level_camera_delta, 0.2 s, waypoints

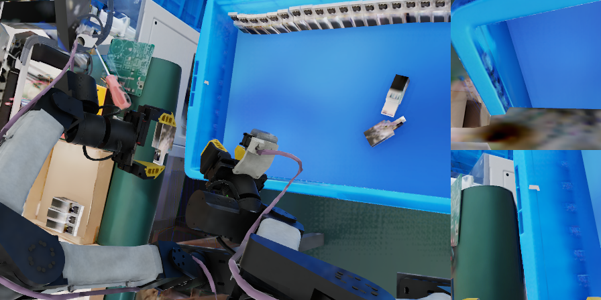R -348 657 104, -46 43 78, 52 84 -16, 45. L -483 645 119, 30 95 -6, 32 -4 95, 81. Camera 882, -47 87 14, 88 47 0

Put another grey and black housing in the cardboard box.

R545522511491500477501 L465476488494473510485
